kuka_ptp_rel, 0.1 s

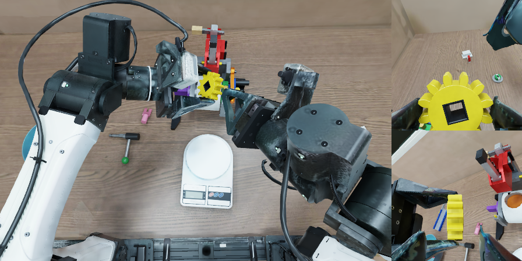R joints 49 62 78 -39 18 51, 261 -41 417, 82 46 -35, 14 -75 -65, 38. L joints -16 87 90 -45 61 46, 304 6 380, 10 -94 -33, -99 -6 -14, 52. Camera 65 26 792, 35 0 -94, -3 -100 -1

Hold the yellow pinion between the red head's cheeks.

R: PTP_REL {A1 -0.14, A2 0.12, A3 -0.06, A4 0.12, A5 -0.15, A6 -0.07}
R: GRIP(37.7)
L: GRIP(11.8)
